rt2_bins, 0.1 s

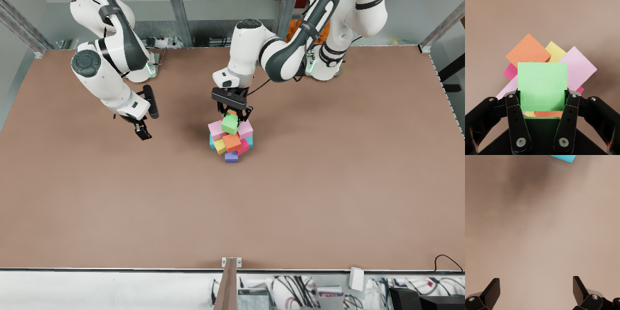R 462 -332 217, 0 0 -100, 94 34 0, 88. L 436 11 217, 37 -16 -91, -41 -91 -1, 55. Camera 830 28 935, -33 -2 -94, 0 100 -2

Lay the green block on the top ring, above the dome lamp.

0 128 128 128 128 128 128 0 128 128 128 128 128 128 214
